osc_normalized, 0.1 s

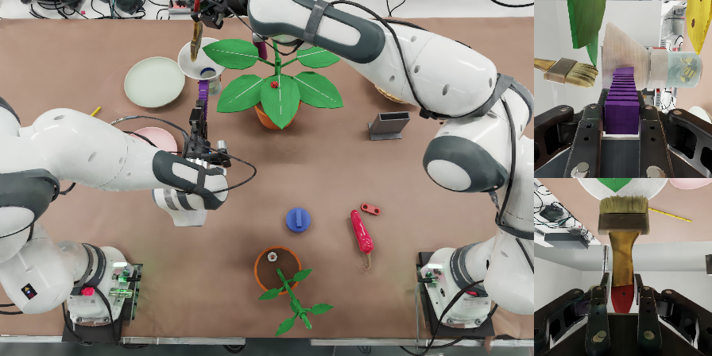R 578 194 441, 21 84 -50, -98 22 -4, 30. L 444 221 226, 100 -4 6, 6 -1 -100, 23. Camera -84 17 1053, 35 1 -94, 0 -100 -1

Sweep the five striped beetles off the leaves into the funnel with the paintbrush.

[0.000, 0.000, 0.000, 0.000, 0.000, 0.000, 1.00, 0.000, 0.000, 0.000, 0.000, 0.000, 0.000, 0.99]
